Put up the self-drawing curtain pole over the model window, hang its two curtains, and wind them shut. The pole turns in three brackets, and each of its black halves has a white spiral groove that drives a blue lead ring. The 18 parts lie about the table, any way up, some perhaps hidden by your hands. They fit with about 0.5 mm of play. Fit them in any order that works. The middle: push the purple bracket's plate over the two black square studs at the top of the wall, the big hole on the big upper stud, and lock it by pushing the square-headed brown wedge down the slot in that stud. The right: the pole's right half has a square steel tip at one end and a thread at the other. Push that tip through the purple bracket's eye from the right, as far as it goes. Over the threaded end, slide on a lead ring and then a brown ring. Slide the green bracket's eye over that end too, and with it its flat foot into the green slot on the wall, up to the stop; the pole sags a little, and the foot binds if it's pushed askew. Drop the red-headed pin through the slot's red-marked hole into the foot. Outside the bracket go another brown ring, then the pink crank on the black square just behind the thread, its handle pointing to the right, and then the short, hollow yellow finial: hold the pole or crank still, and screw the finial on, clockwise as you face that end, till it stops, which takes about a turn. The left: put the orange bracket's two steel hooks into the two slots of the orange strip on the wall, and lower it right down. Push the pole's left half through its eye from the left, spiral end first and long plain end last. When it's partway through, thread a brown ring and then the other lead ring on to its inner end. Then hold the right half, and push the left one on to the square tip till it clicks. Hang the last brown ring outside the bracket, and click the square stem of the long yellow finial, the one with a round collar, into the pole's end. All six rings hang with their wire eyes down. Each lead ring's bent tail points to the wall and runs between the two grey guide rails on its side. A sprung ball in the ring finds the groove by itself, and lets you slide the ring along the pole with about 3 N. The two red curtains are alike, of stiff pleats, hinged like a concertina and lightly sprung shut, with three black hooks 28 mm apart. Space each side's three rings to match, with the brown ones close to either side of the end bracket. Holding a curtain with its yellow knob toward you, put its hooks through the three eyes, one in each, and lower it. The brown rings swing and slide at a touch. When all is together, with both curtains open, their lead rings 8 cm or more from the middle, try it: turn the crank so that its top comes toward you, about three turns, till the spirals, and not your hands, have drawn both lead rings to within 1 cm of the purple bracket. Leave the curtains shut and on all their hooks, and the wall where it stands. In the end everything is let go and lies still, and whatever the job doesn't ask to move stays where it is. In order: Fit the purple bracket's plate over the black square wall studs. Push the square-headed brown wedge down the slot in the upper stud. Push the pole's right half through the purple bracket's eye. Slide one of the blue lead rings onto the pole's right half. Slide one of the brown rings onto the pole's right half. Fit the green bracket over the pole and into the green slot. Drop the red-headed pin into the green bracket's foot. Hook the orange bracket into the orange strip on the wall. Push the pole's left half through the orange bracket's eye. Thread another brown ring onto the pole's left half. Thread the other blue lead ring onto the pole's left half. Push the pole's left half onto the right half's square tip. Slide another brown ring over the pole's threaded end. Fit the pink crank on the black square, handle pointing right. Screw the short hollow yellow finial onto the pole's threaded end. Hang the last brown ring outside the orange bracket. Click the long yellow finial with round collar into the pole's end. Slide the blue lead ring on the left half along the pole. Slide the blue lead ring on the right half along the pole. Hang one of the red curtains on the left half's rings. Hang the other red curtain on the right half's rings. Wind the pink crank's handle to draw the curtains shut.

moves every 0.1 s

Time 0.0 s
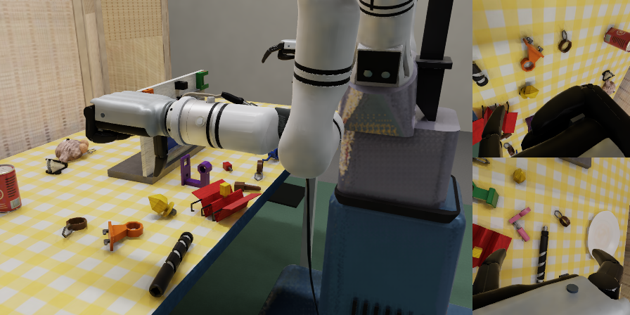C521 R534545580444582487419450530104e615477569 L457548399472580553420450533104e522478350

L498481500
L497463500
L495453499
L496454499
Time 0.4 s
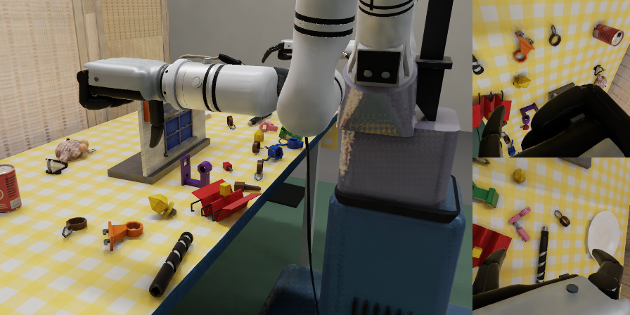C521 R534545580444582487419450530104e615477569 L456534400472580553420450533104e522465350

L496453500
L496453501
L497454502
L498454502
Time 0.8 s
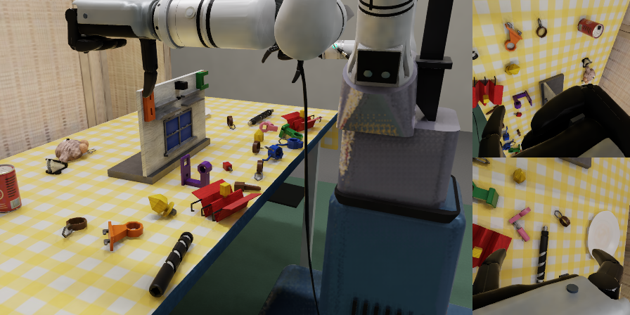C521 R534545580444582487419450530104e615477569 L455515400472580553420450533104e524448353

L498473500
L499491499
hold
hold
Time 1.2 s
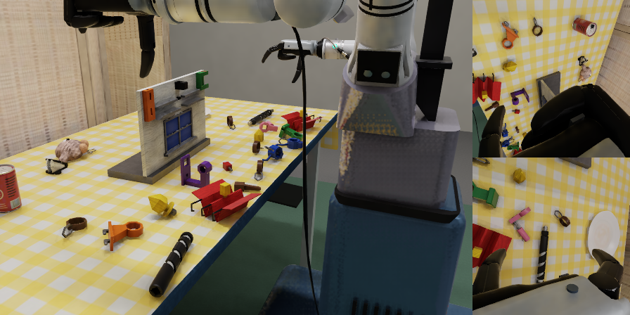C521 R534545580444582487419450530104e615477569 L455511400472580553420450534104e525442355

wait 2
L504510511496505502494
L509520521492511504494
L509517520495510503500
L508517518494509503486
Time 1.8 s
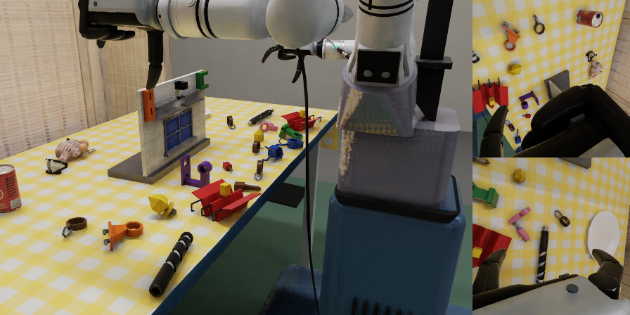C521 R534545580444582487419450530104e615477569 L458517407474584548427450547095e523447354

L510521522492511505485
L509517520494509504495
L509518520494509503494
L511521523492511505493
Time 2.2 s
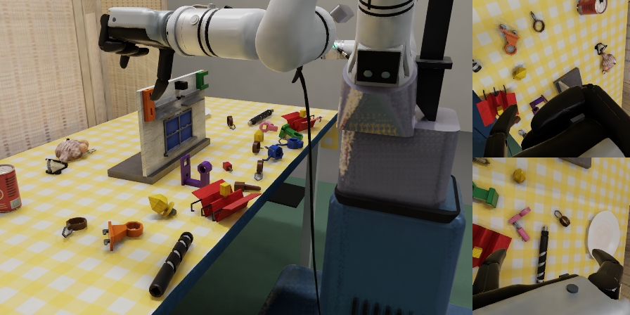C521 R534545580444582487419450530104e615477569 L461524415474587542438451562079e520453354

L510518519494510504500
L510518519495509503494
L511521522492511505494
L511518520494510504500
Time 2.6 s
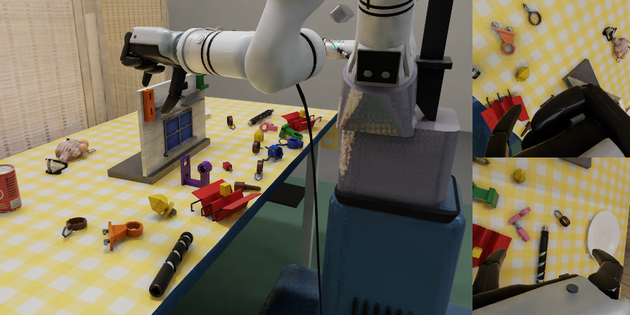C521 R534545580444582487419450530104e615477569 L466532423474589537451455575070e516460354

L510518519494509504493
L512522522493511506493
L512519520495510504500
L511519519494509504486
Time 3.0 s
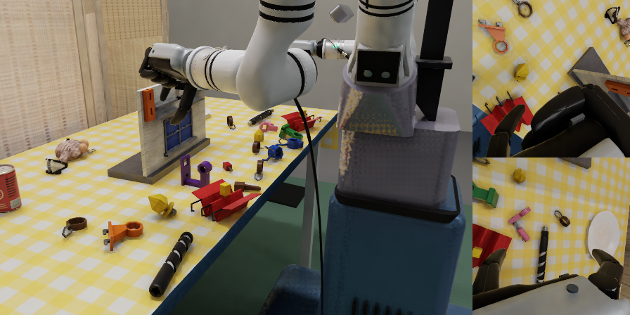C521 R534545580444582487419450530104e615477569 L470540430472590532465459584057e513466356

L512522521492510506485
L512519519494509504500
L512519519494510504495
L513522522493511507494
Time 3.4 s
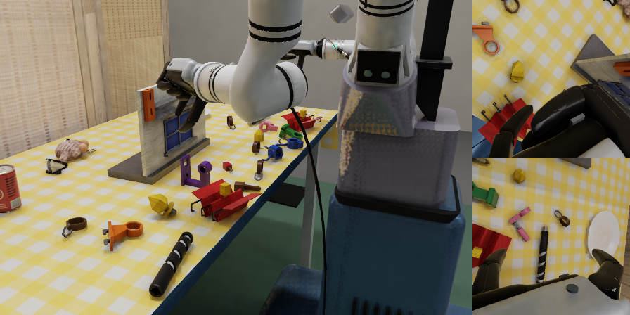C521 R534545580444582487419450530104e615477569 L474548438468591527480466592041e509471358

L512519519494509505500
L512519519494509504500
L513522521493511506500
L513520518495510505500
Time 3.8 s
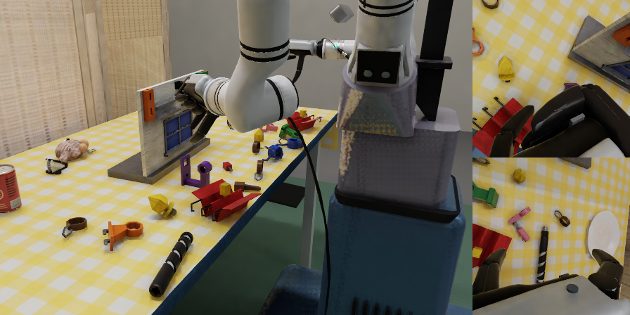C521 R534545580444582487419450530104e615477569 L479556445465591523496474596040e505477362

L512520517494510505500
L512524520492511507500
L511519517494509505500
L511519515495508504500
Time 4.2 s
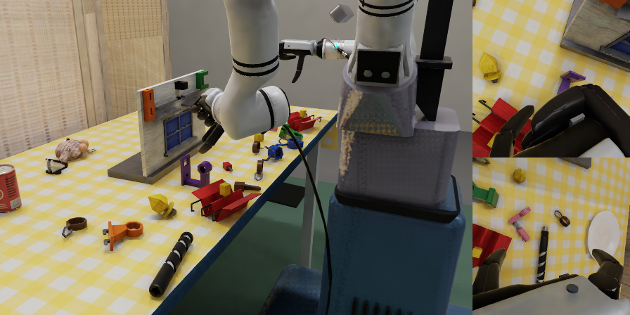C521 R534545580444582487419450530104e615477569 L483565452460590519510483598040e502482367

L509520514494509506500
L510519513494509505500
L505511509496505503500
L504510506497504503500
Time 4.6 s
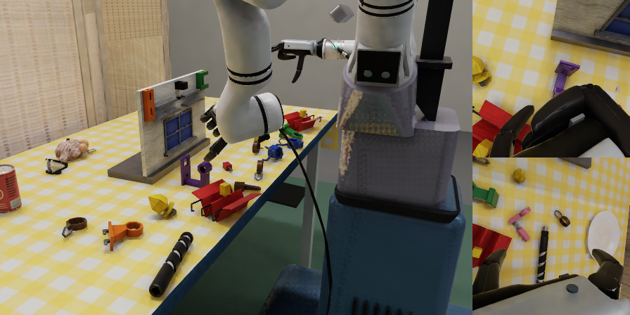C521 R534545580444582487419450530104e615477569 L486571456456588517520491598040e500485371

L502510506497504503500
L503511505497504503500
L502508505497504502500
L503508504498504502500
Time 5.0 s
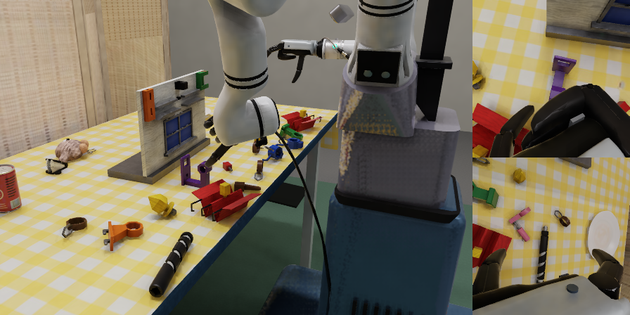C521 R534545580444582487419450530104e615477569 L487575458454588516525496597040e499487373

L502506504498503502500
L502507503498503502500
L501506504498503502500
L501505503
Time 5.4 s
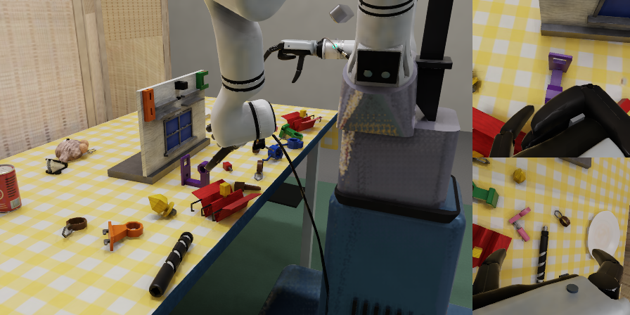C521 R534545580444582487419450530104e615477569 L487577459453587515529499596040e499488375

L501502502
hold
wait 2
L497507502
L493514503
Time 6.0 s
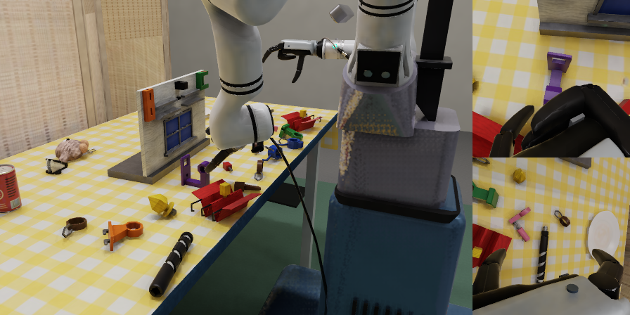C521 R534545580444582487419450530104e615477569 L486579459452587514529500596040e498490376

L492516503
L492515504
L494511503
L496508503
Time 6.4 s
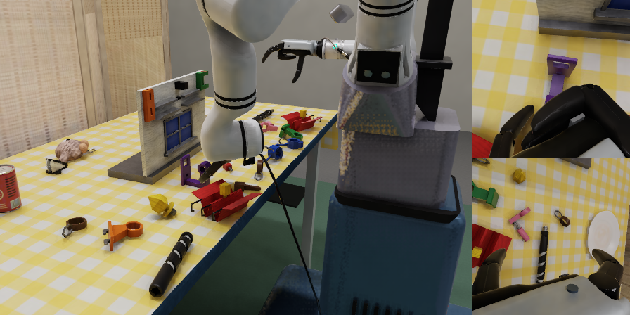C521 R534545580444582487419450530104e615477569 L483585460452587514529500596040e498494380

L498505502500501500485
L499503502500501500485
L500501502501500500475
L501500501501500500481
